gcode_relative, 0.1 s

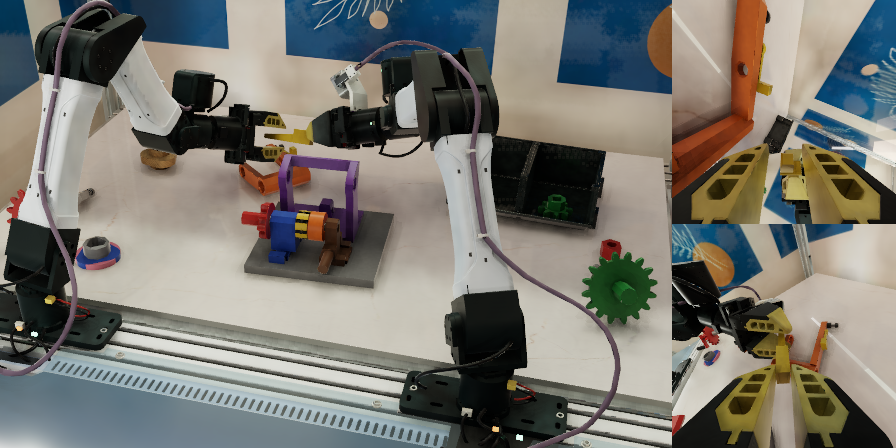R 477 58 112, 15 94 -32, 87 -27 -40, 13. L 491 128 90, 68 -67 -30, 43 4 90, 31. Camera -816 -344 756, 82 23 -52, 27 -96 0

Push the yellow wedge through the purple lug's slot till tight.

T1 G91 G1 X0.0 Y0.0 Z0.0 A0.0 B0.0 C0.0 S0.0
T2 G91 G1 X-9.4 Y7.4 Z1.6 A0.8 B0.0 C-0.3 S31.2
